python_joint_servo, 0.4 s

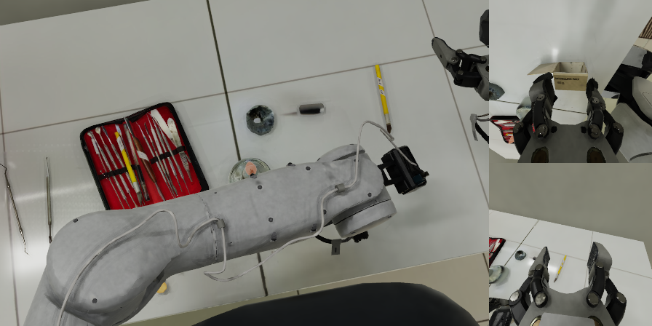R joints -75 -70 116 -113 -52 -27 58, 515 -371 252, 92 25 -29, 27 -96 2, 75. L joints 4 -106 12 -65 7 6 -66, 320 -191 50, 4 -17 -98, -98 -22 0, 58. Camera 184 10 967, 27 -5 -96, -20 -98 0
right.servo_j([-1.315, -1.217, 2.031, -1.980, -0.901, -0.478, 1.018])
right.gripper.move(0.075)
left.servo_j([0.075, -1.855, 0.206, -1.141, 0.125, 0.097, -1.150])
left.gripper.move(0.058)

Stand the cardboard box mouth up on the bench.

right.gripper.move(0.074)
left.servo_j([0.033, -1.648, 0.160, -1.466, 0.142, 0.207, -1.089])
left.gripper.move(0.056)
